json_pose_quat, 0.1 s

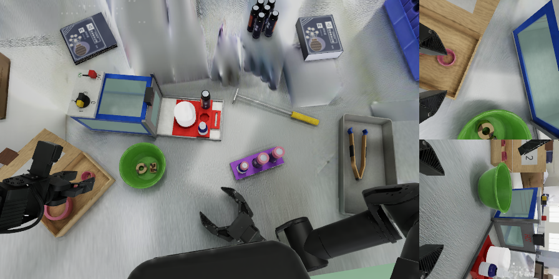R 202 -7 52, 67 67 -33, 71 -70 0, 95. L 276 374 108, 31 -10 -95, -36 -93 -2, 53. Camera 176 -2 830, 27 -1 -96, -5 -100 0
{"right": {"position": [0.202, -0.007, 0.052], "rotation": [0.224, -0.752, -0.313, -0.535], "gripper": 0.095}, "left": {"position": [0.276, 0.374, 0.108], "rotation": [0.022, 0.969, -0.184, 0.162], "gripper": 0.053}}

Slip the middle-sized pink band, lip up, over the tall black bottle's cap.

{"left": {"position": [0.275, 0.385, 0.098], "rotation": [0.023, 0.972, -0.165, 0.163], "gripper": 0.052}}
